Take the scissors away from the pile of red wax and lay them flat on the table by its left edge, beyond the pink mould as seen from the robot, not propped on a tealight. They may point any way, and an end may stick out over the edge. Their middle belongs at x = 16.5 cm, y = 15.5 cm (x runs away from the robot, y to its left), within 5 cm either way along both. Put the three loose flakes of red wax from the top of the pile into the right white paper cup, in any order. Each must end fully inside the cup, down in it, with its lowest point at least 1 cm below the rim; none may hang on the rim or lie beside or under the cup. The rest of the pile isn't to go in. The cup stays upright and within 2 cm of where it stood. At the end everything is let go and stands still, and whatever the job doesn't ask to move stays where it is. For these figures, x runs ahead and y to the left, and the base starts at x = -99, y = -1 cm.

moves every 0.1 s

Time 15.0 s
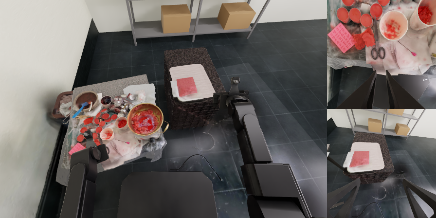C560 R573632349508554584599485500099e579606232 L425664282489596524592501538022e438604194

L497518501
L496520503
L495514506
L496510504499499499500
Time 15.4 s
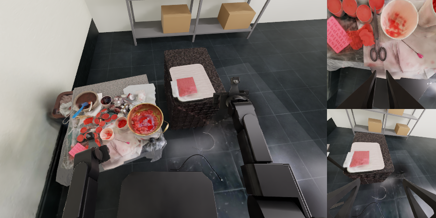C560 R573632349508554584599485500099e579606232 L424670282490597523592500540022e438605196

L496508503
L495507505
L495506506
L494506506
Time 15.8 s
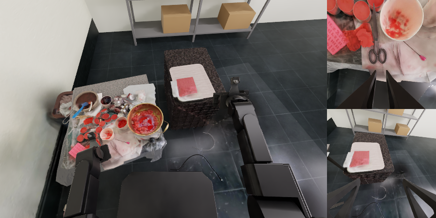C560 R573632349508554584599485500099e579606232 L424673283491597522592499540022e438605198

L493506506
L494505505
L495503503
L495501502
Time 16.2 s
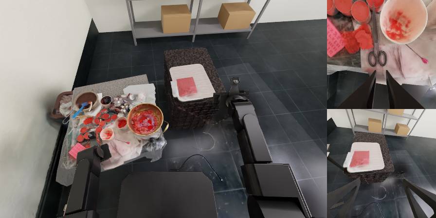C560 R573632349508554584599485500099e579606232 L424675284491597522592500540022e438606199

L495500501
L495500502
L495500502
L497500502
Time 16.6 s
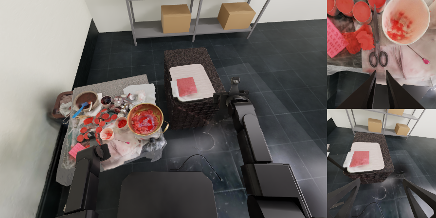C560 R573632349508554584599485500099e579606232 L423675285491597522592500540022e437606200

hold
hold
hold
L497502503501498501500
L495504505
